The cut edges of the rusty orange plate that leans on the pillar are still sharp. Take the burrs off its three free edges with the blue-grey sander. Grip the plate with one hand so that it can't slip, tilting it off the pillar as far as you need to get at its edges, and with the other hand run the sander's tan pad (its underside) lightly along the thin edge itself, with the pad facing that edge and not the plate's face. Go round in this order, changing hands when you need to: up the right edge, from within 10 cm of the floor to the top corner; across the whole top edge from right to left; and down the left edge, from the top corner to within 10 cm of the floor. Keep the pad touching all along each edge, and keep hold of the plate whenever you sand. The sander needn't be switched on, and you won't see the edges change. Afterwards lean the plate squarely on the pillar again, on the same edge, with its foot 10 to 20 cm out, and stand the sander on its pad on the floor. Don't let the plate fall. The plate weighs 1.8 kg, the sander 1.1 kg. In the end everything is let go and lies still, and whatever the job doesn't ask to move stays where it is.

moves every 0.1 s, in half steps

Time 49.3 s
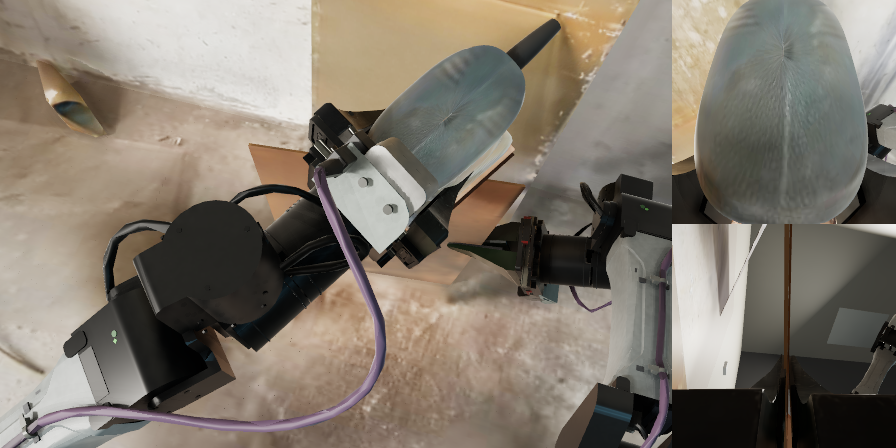C565 R533696334408532524482519403002 L518618324572486568569525432062

R507604486465494484499 L335352492529468443490
R507604486465494484499 L340354487529470445490
R507604486467494484499 L345356483531472445490
R507604486467494484499 L345358481532472447490
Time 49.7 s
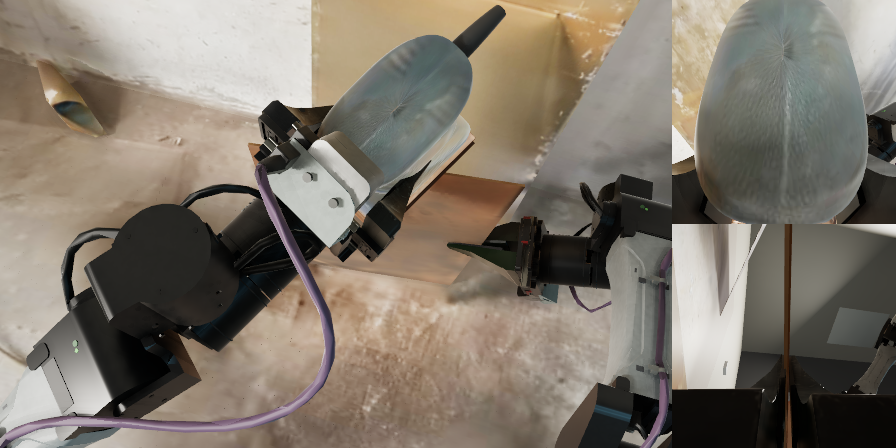C565 R533696333408532524482519403002 L510618325569484571572524435062

R507604486467494484499 L346362479532472449490
R507604486465494484499 L349364480531472451490
R507604486465494484499 L350368478531472453490
R507604486465494484499 L356370477531472453490
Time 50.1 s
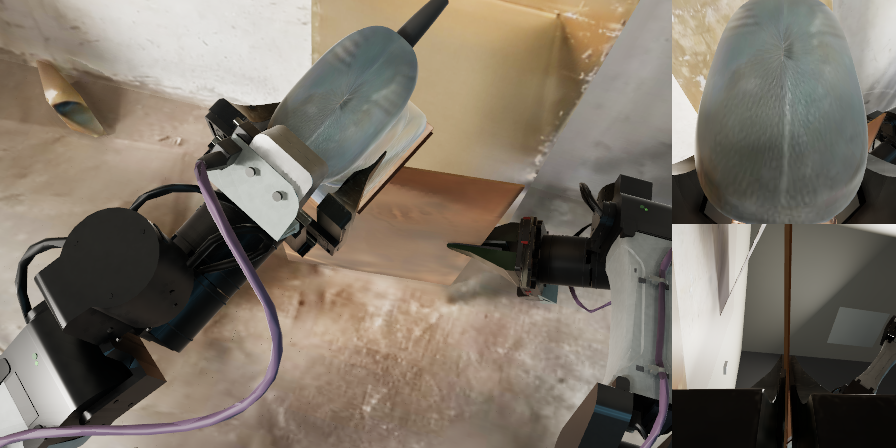C565 R533696333408531524482518403002 L501618327565483574576522438062

R507604488467494484499 L359376474534472456490
R507604488466494482499 L363376471535474458490
R507604488466494482499 L365378472535472458490
R507604488466494482499 L367378472537472460490
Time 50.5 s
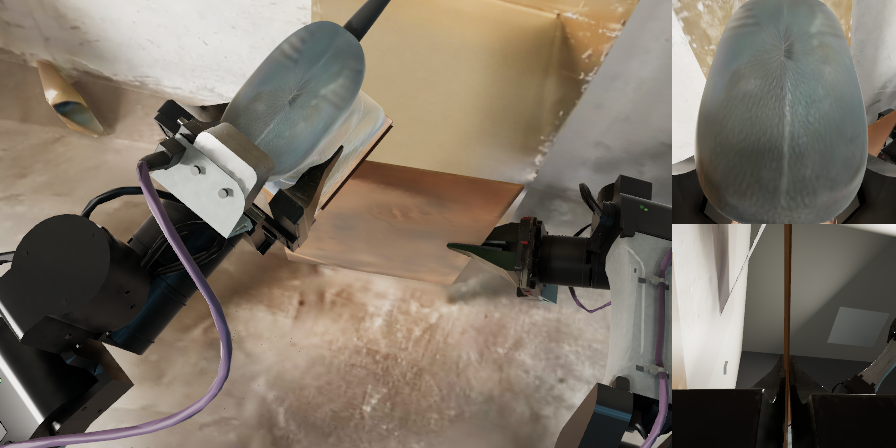C565 R533696333408531524482518403002 L493618327562483577579520442062

R507604488466494482499 L370378469537472460490
R507604486467494484499 L374378468540472461490
R507604488467494484499 L376378467540472463490
R507604488466494482499 L380380466543474464490
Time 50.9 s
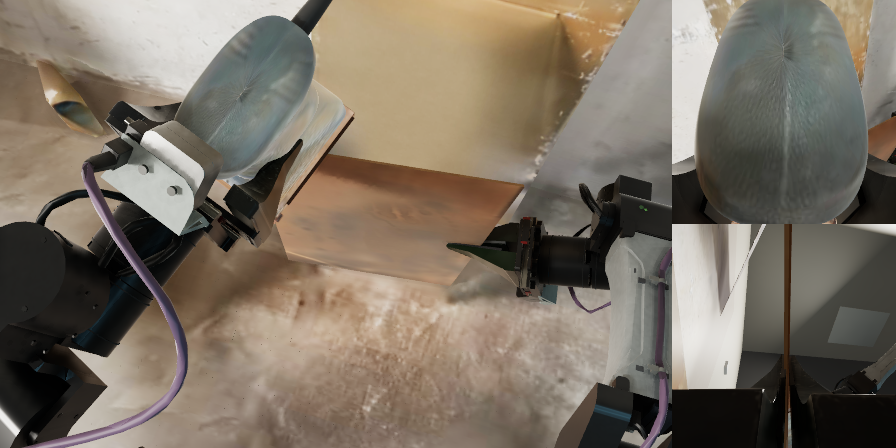C565 R532696333408531524481518403002 L485618328558482580582519445062

R507602488466494482499 L383380463543474466490
R507602488466494482499 L391380461544474468490
R507602486466494482499 L401380459546474470490
R507602488466494482499 L411380457546478472490
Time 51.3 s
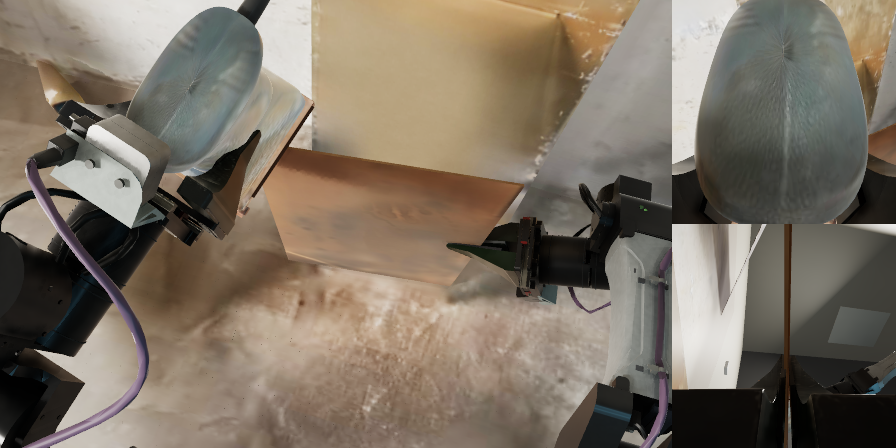C565 R532696333408531524481518403002 L477618330553481582585517449062

R507602488466494482499 L417380457547478476490
R507602488466494482499 L426332428559490463490
R507604488466494482499 L439282396570502451490
R507602488466494482499 L433270375575510438490
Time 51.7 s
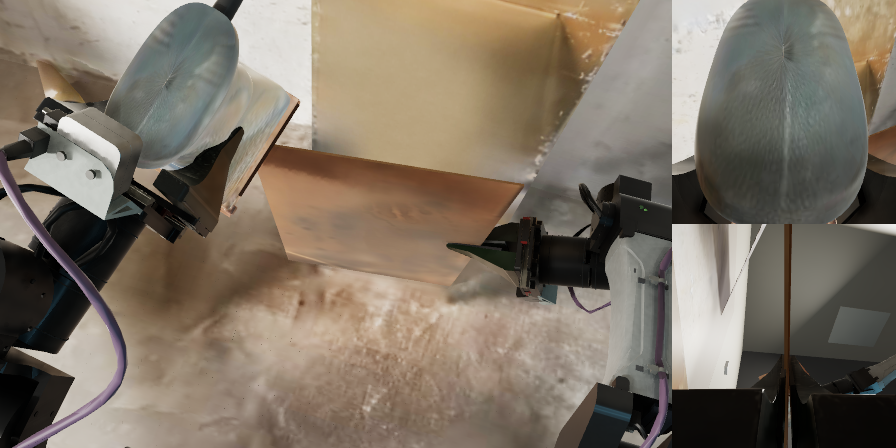C565 R532696333408531524481518403002 L474618330552481584586511449062

R507602488466494482499 L424256356582516424490
R509602487466494482499 L420270355579520412490
R507602488466494482499 L429278351578522408490
R507602488466494482499 L433304356571532396490
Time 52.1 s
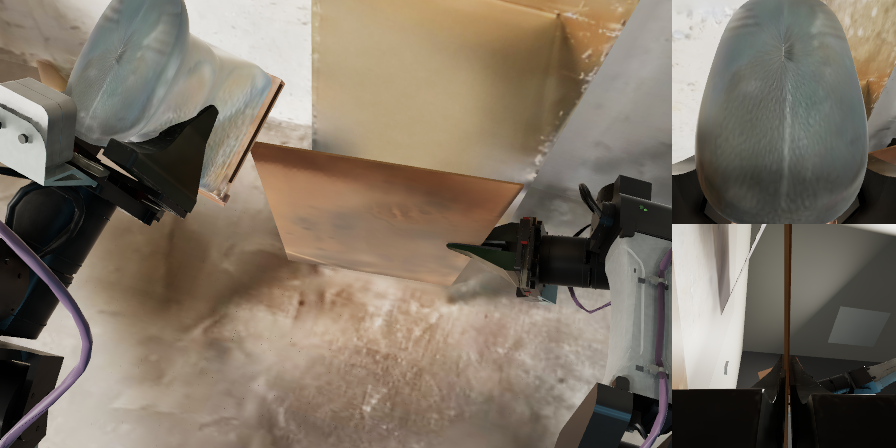C565 R532696333408531524481518403002 L469616333547479586586492450062

R507604488466494482499 L428328363560536380490
R507602488466494482499 L411348376552536361490
R507602488466494482499 L401368385542538341490
R507602488466494482499 L397384388536542326490
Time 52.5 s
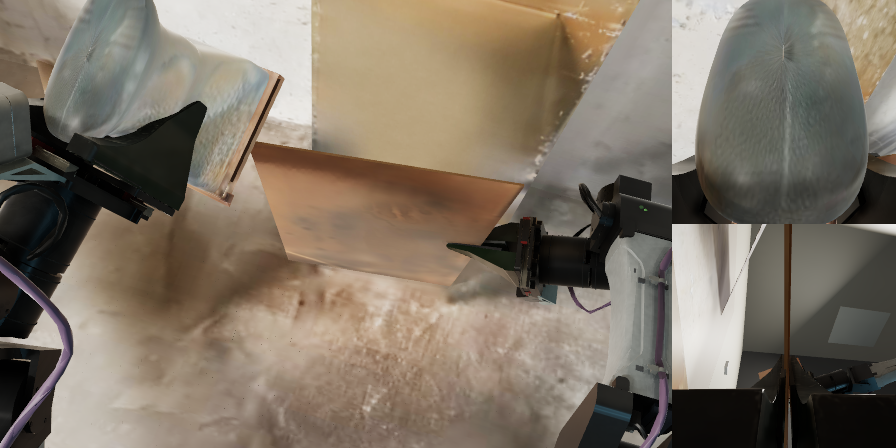C565 R532696333408531524481518403002 L467617333545475586582474450062

R507602488466494482499 L397398388531548311490
R507602488466494482499 L404404380532552306490
R507602488466494482499 L412404374533556302490
R507602488466494482499 L421398365538554309490
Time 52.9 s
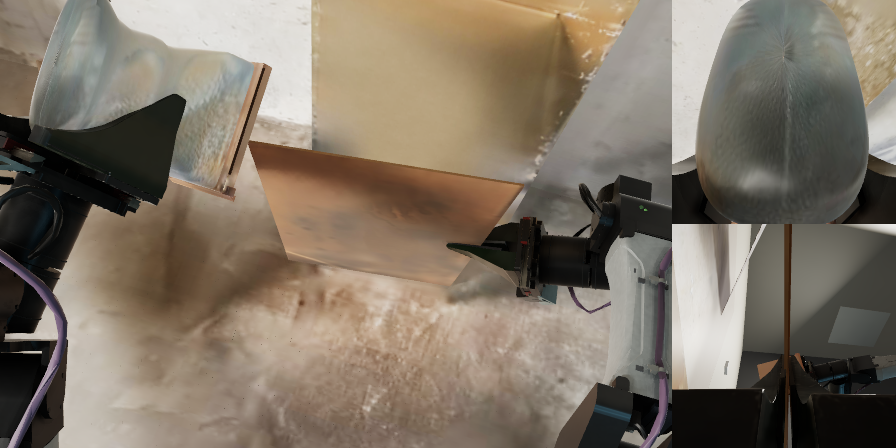C565 R532696333408531524481518403002 L463624337537474589570444455062

R507602488466494482499 L427388360544552316490
R507602488466494482499 L432372354553544334490
R507602488466494482499 L436354351560534355490
R507602488466494482499 L439336350571524379490
